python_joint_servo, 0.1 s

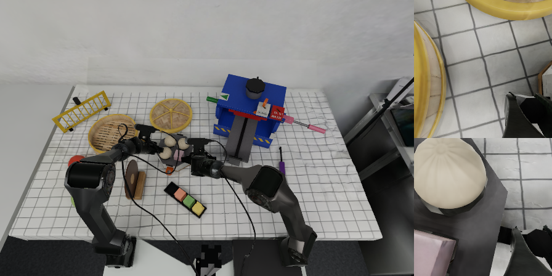R joints 55 124 -83 -47 40 87, 366 37 41, 58 2 -81, 3 -100 -1, 22. L joints -4 105 -54 -24 13 30, 414 248 41, 50 -11 -86, -22 -98 0, 20. Camera -104 22 910, 55 -2 -84, 0 -100 2
right.servo_j([0.958, 2.162, -1.445, -0.827, 0.693, 1.516])
right.gripper.move(0.022)
left.servo_j([-0.073, 1.824, -0.946, -0.416, 0.225, 0.527])
left.gripper.move(0.020)

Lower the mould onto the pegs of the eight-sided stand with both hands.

right.servo_j([0.959, 2.164, -1.448, -0.818, 0.699, 1.509])
right.gripper.move(0.000)
left.servo_j([-0.069, 1.828, -0.958, -0.397, 0.251, 0.519])
left.gripper.move(0.000)
